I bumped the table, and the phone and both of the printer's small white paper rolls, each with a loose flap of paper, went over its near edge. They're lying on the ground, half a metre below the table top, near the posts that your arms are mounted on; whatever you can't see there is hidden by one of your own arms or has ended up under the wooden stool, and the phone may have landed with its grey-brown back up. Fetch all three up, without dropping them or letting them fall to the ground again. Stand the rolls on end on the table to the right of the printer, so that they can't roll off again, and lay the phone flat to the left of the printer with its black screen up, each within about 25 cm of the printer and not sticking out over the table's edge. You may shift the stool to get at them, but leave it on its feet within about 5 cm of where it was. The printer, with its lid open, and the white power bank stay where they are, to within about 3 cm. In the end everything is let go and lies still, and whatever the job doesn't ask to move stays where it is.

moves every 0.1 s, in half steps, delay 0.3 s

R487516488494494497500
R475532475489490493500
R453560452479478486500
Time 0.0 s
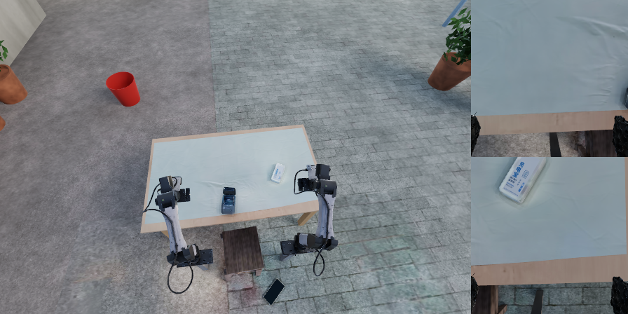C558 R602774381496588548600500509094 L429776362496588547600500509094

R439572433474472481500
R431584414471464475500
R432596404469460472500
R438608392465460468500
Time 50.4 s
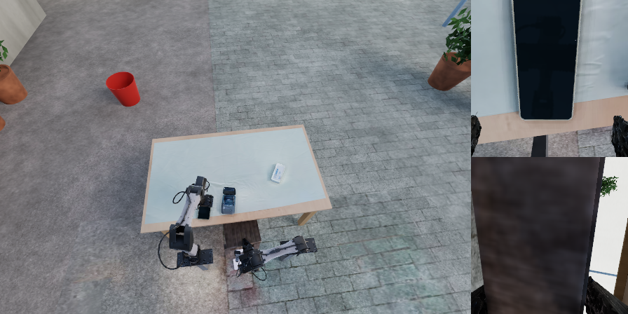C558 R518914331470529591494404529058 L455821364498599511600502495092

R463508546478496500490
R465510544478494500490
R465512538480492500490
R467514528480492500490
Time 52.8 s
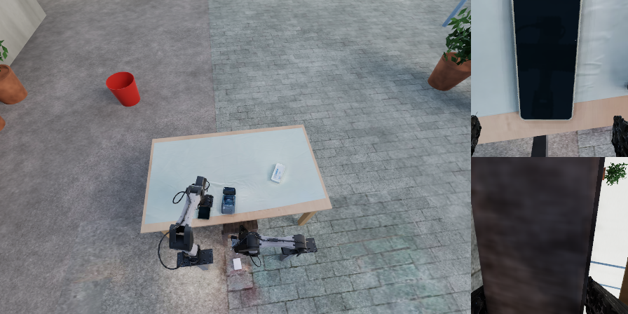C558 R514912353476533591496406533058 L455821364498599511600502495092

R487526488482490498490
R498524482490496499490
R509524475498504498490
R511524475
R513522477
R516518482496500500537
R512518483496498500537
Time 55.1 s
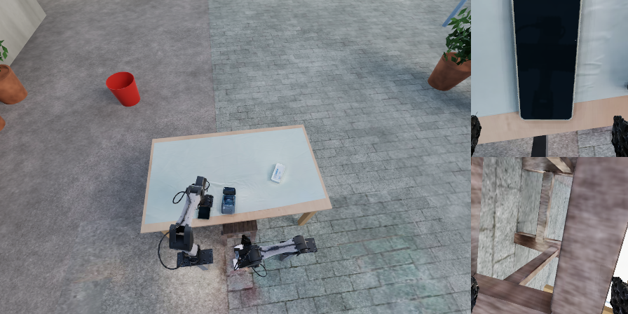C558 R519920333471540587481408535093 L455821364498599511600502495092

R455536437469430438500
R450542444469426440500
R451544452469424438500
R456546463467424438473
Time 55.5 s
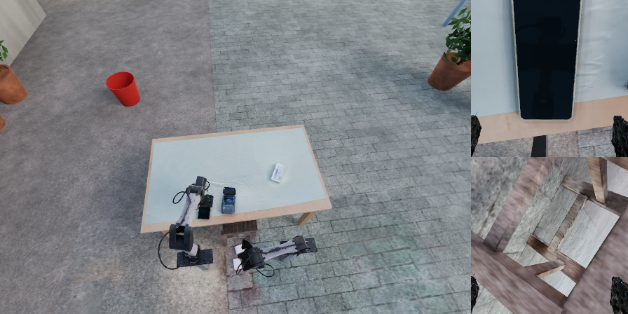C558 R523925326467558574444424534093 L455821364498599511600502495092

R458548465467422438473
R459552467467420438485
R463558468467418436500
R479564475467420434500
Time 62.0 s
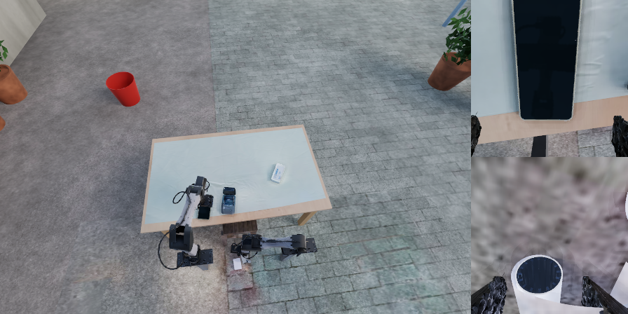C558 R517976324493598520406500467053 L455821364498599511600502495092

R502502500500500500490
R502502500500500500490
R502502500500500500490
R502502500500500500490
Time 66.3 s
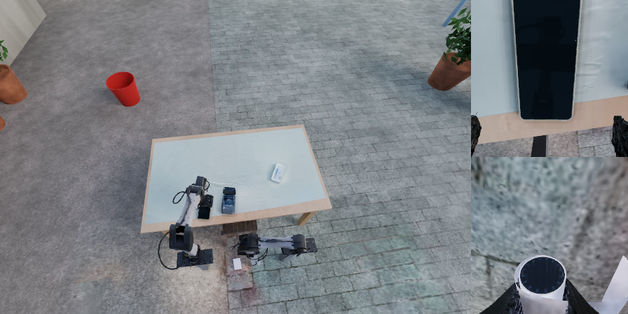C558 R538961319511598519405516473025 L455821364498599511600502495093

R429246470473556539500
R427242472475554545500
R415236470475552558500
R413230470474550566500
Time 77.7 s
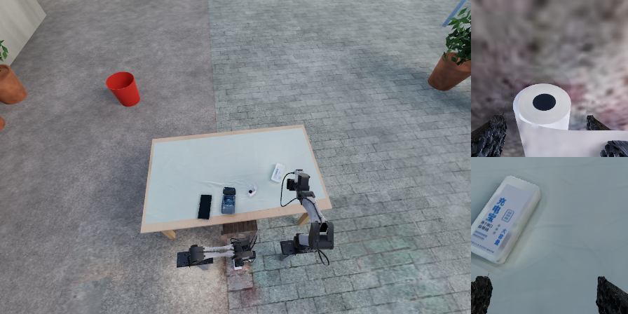C558 R597815406499569573600500501074 L505976303479598499515502401057

R502484504506500501500
R502492502
R502494502
R500496502
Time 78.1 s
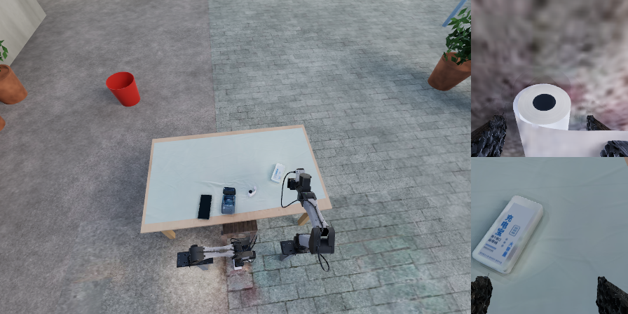C558 R597809406498564577600501502074 L505976303479598499515502401057

hold
hold
hold
L504498500500500500495
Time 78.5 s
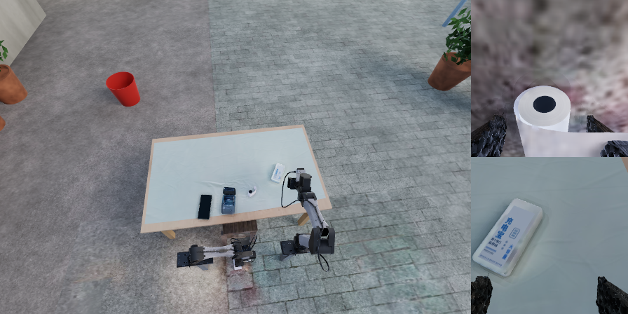C558 R597808406498563578600501501074 L506976303479598499515502401057

L508498501500500500495
L508498501500500500490
L504498500500500502490
L496498500500500502490
L492500497500500504490
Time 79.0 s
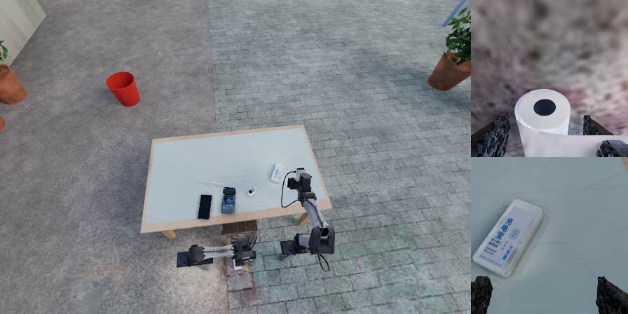C558 R597808406498563578600501502074 L507976303480598499515502401051

L490500497500500504490
L490500497500500504490
L490500497500500502490
L492500497500500502490
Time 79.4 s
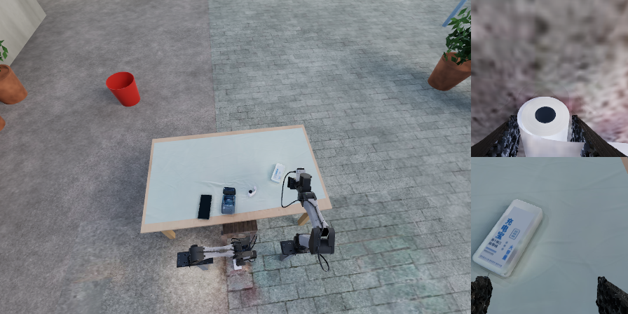C558 R597808406498563578600501502074 L508976304480598500515503401036

L492500497500500502490
L494500497500500502495
L494500497500500502495
L494500497500500502495
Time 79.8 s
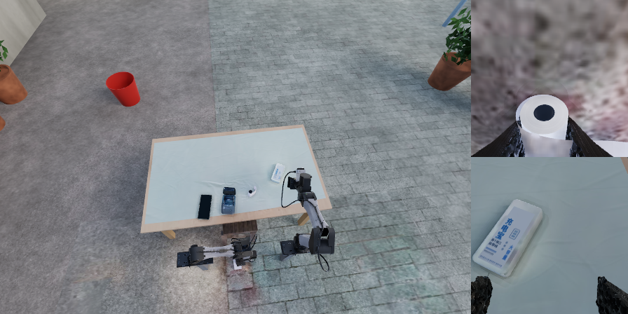C558 R597808406498563578600501502074 L508976303480598499515503401026

L494500499500500502505
L494500499
L496500498
L496500498
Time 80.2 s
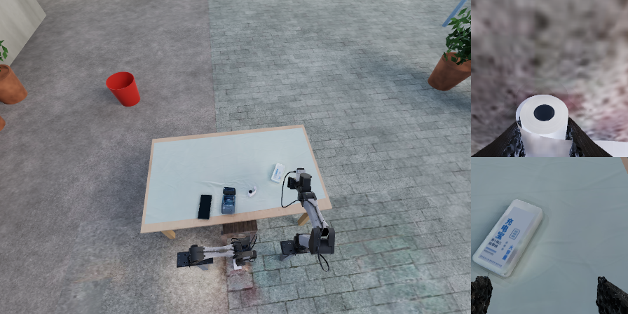C558 R597808406498563578600501502074 L508976303479598499515503401026

L496500500
hold
hold
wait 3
L504486500
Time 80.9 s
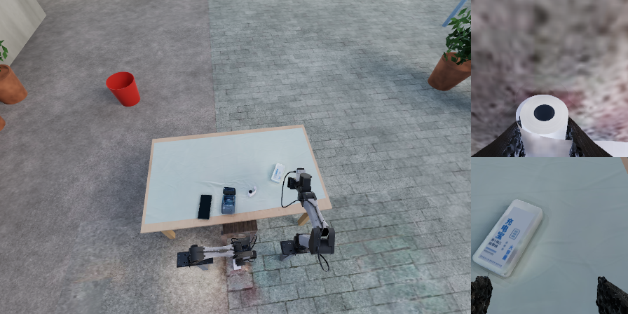C558 R597808406498563578600501502074 L507976303479598499515502401026

L506470501
L524432505502498496500
L557400514505498489500
L613366529515494474500
L654350542522492462500
L668344549529490455500
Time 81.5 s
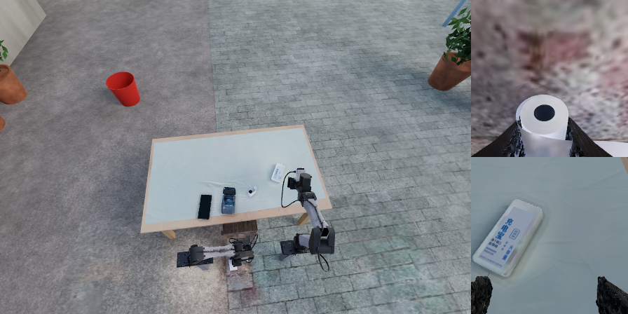C558 R597808406498563578600501502075 L497971301470595497515502401026

L661346552533486453500
L641346550535486454500
L624344546535486454500
L616334543536486450500
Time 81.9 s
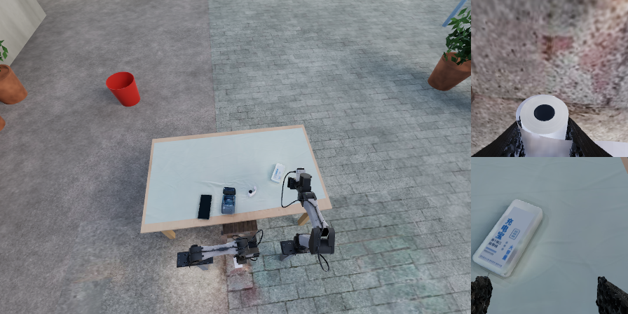C558 R597808406498563578600501502075 L511948305479598503519507402026

L616328541534486446500
L616320545535486440500
L613314547535486438500
L605310548533484435500
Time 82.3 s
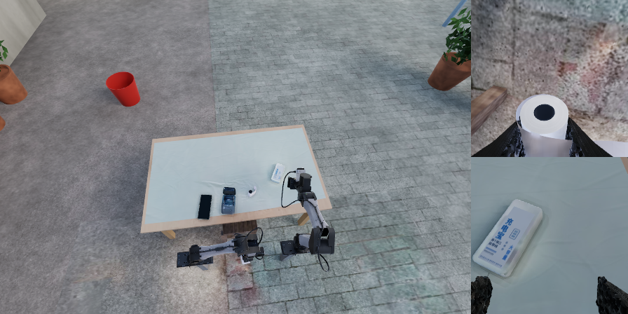C558 R597808406498563578600501502075 L522924309493598516526517405026

L599306549534484433500
L594302545534484431500
L588298542532484429500
L582292539532484427500
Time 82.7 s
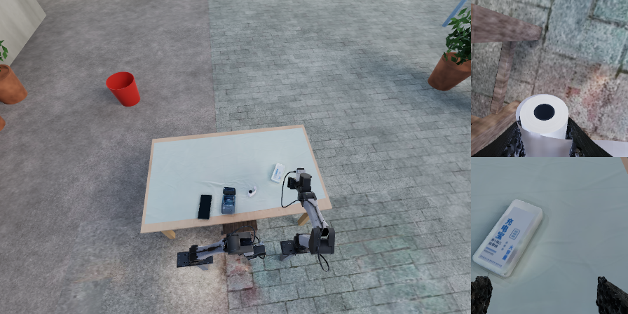C558 R597808406498563578600501502075 L531898313512595529535523409026

L574288541531482425500
L567286552531482423500
L557284563529480421500
L547286582531478423500
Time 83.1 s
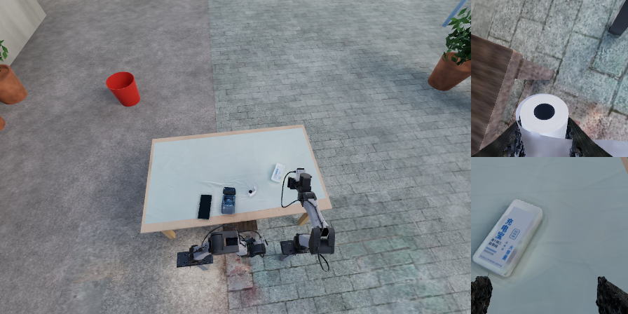C558 R597808406498563578600501502075 L538872317533585541545524414026

L537284597533478423500
L531304634535470425500
L524324658537466426500
L520372679536464432500
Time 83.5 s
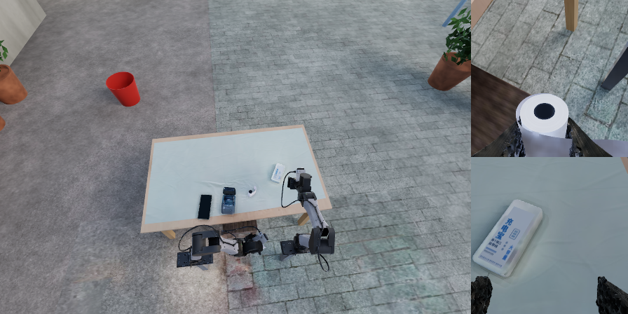C558 R597808406498563578600501502075 L542846322552568551556518419026

L517406687535466436500
L513450675534472446500
L513472656534478451500
L523466617532488451500
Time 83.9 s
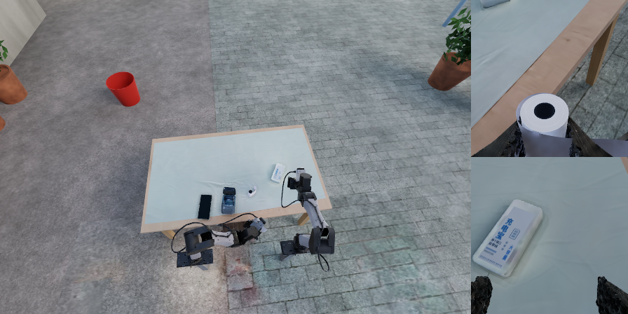C558 R597808406498563578600501502075 L542831345556548568573511432026

L532454592532496451500
L521466565526498465500
L513474548521500474500
L510476533516502482500
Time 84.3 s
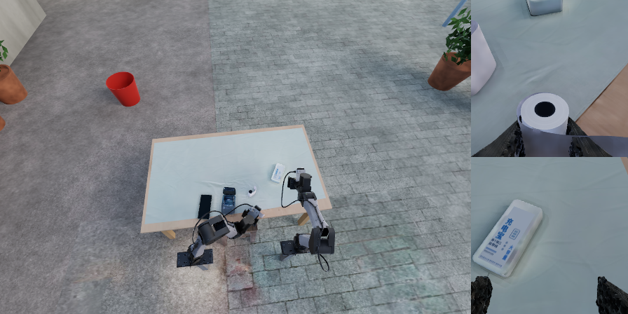C558 R597808406498563578600501502075 L540839366550536579583507444026

L509476525512502487500
L507476523509502491500
L508476521509500491500
L508476521509500491500
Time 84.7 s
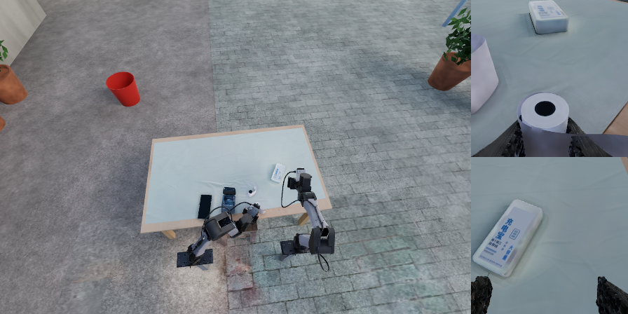C558 R597808406498563578600501502075 L541839371552527581584503445026

L508476521509500491500
L506476519509500491500
L507476513507500493500
L505478507507500493500
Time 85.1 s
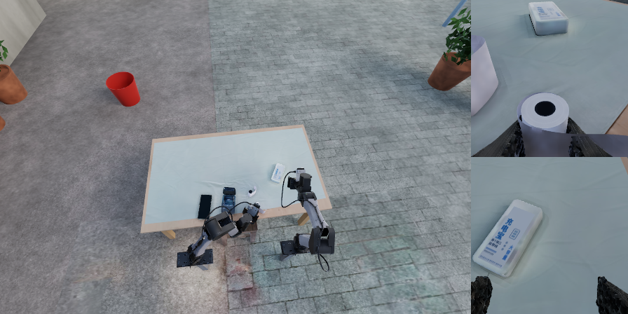C558 R597808406498563578600501502075 L541839371553526581583502445026

L506478505505500492500
L508478503505500492500
L508478503505500492500
L506480503503500494500
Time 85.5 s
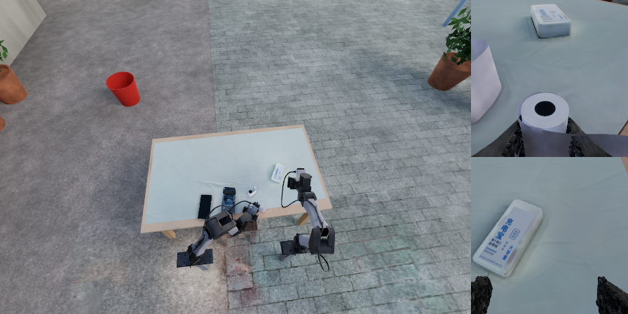C558 R597808406498563578600501502075 L541839373553525581583503445026

L504486500
L502492498
L500492498
L502492498
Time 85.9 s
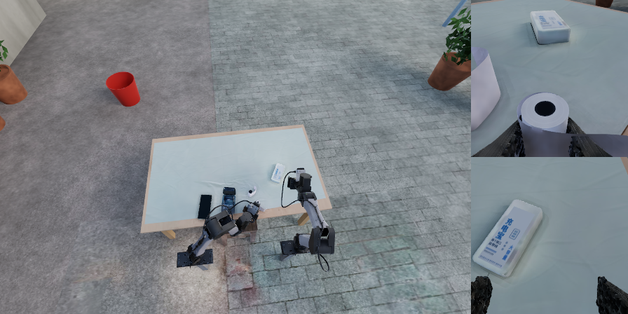C558 R597808406498563578600501502075 L542837374553523582583502445026

L500492498
L500492498
L500494498
L500494498
L500494500
L500494500
L500494500
L500494498
L500502500
L500512502500500498500
L500516504
L500520502
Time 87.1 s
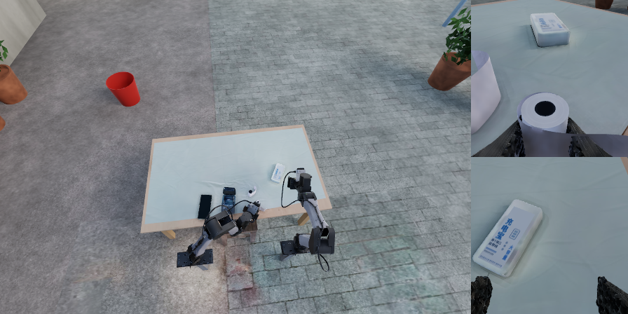C558 R597808406498563578600501502075 L542836374553522582584502445026

L500530502
L498538500
L498546500
L498550500
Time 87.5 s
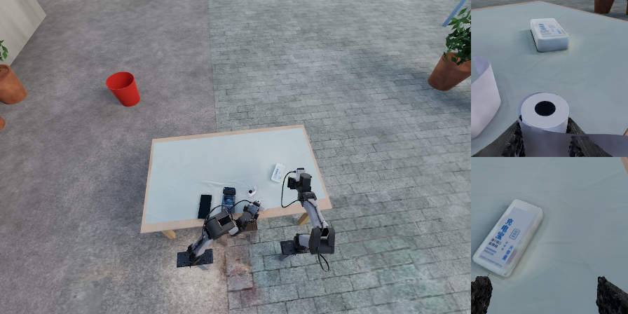C558 R597808406498563578600501502075 L542835374554520582584501445026

L498550500
L498548502
L498548500
L500542502
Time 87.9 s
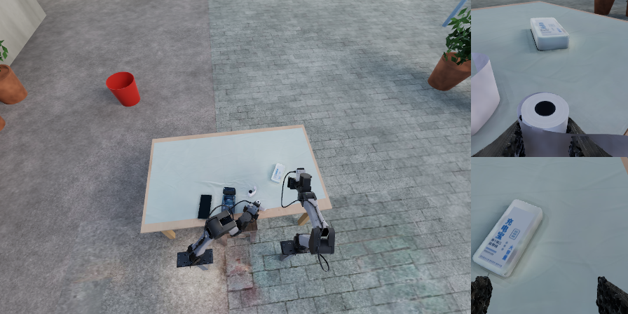C558 R597808406498563578600501502075 L542836374554520582584501445026

L500536502
L500500500500500500500
L500500500
hold
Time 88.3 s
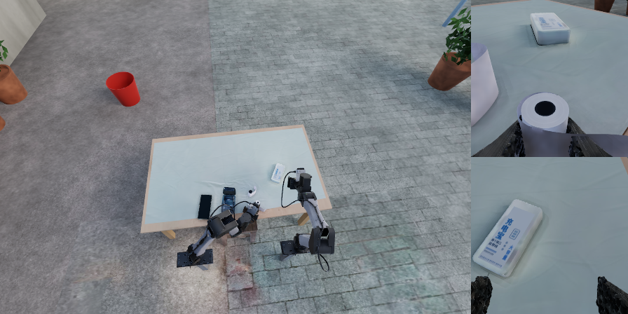C558 R597808406498563578600501502075 L542839374554520582584501445026

hold
L500506500
L500508500
L500508500500500500540
L500508500500500500540
L500508500500500500526
L500508500500500500505
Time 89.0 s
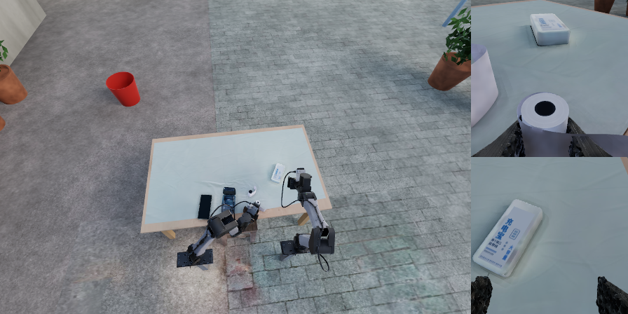C558 R597808406498563578600501502075 L542839374554519582584500445034

L500510500
L500510500
L498512500
L498514500
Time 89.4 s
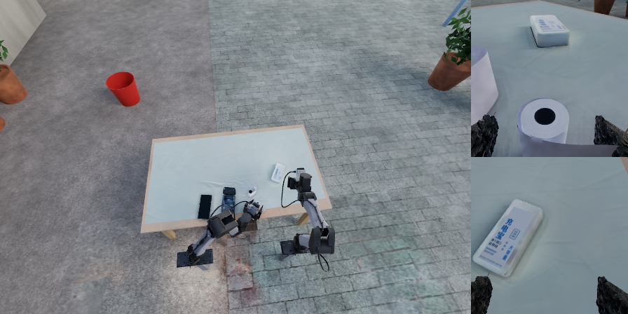C558 R597808406498563578600501502075 L542838374554519582584500445069

L498514500
L498516500
L498514500
L500510500
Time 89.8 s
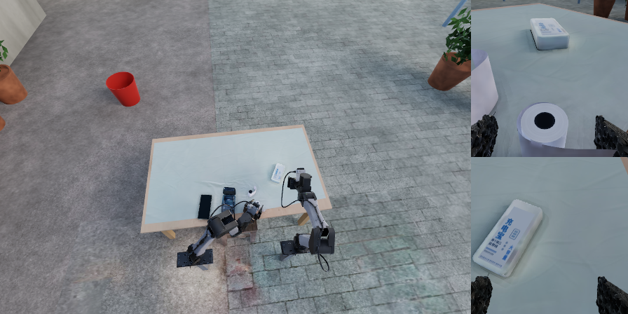C558 R597808406498563578600501502075 L542838374554518582584500445069

hold
hold
L497476494
L496452485
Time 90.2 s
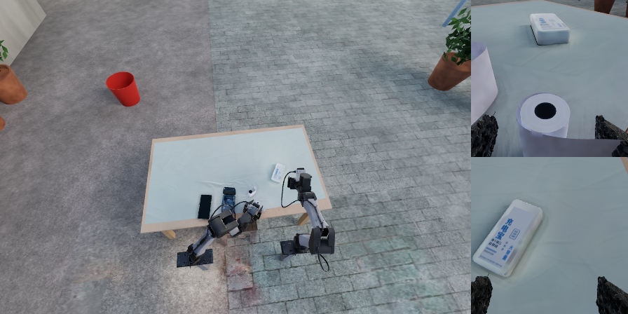C558 R597808406498563578600501502075 L542839374554519582584500445069

L489420458499500506500
L481392435499498510500
L491424386501494524500
L498478353501488542500
L486556335503486565500
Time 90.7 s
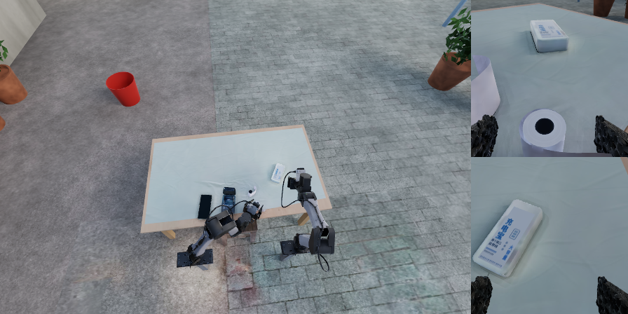C558 R597808406498563578600501502075 L542832372555518582583500444069

L464592341507484577500
L433604366515484580524
L417606380523484579524
L408634409529484582512
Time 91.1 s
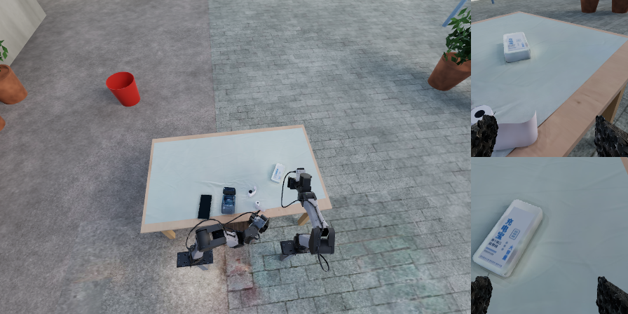C558 R597808406498563578600501502075 L550824346557522579579511440069

L403662433533484586500
L401678469533486586500
L411664490532488576500
L416650509529490568500
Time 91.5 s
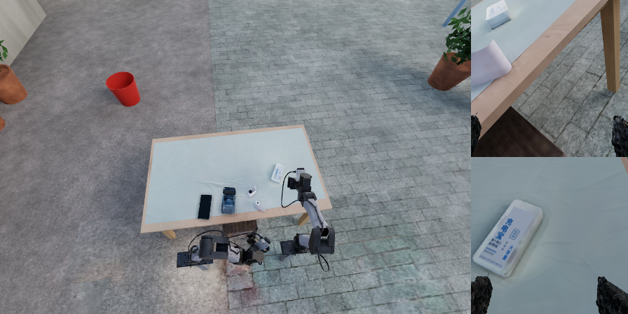C558 R597808406498563578600501502075 L545841323549534580569541440092

L420648515527494565500
L417644523527496565500
L416644527527496565500
L414640533527494567500
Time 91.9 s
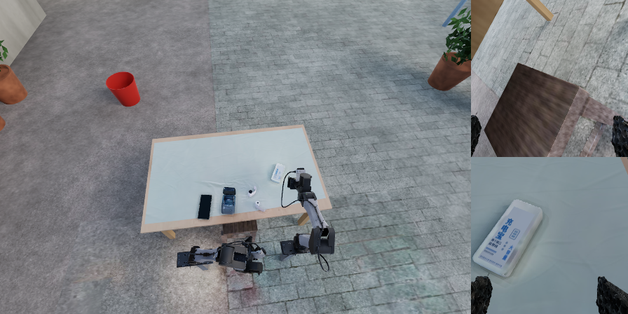C558 R597808406498563578600501502075 L534872320533543584547570446092

L411636536528492572500
L415610555525494563500
L415584575524494555500
L425540576521496543500
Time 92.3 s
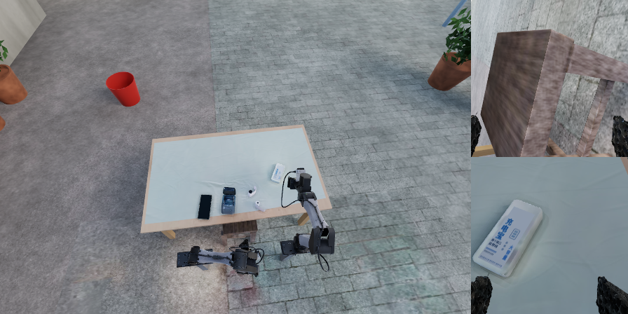C558 R597808406498563578600501502075 L526901321521545587527582450092

L453514563521498529500
L479492540518502518500
L489484529519504514500
L484482520517502514500
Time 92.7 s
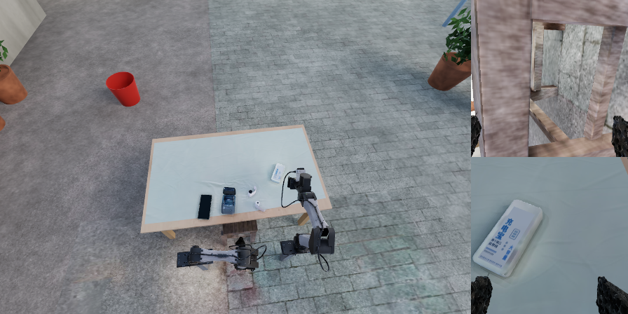C558 R597808406498563578600501502075 L515918330507546589510588454092

L476482517517500514500
L470482515514498516500
L468482513514498516500
L466484512514498518500
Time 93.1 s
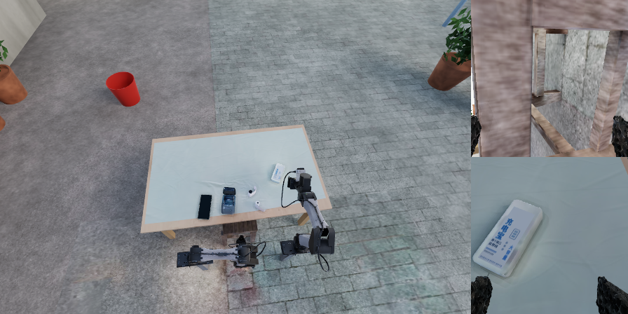C558 R597808406498563578600501502075 L517919333510544589509589455092

L464484512514496516500
L467486510512496515500
L471490509511498513500
L477494505507498511500
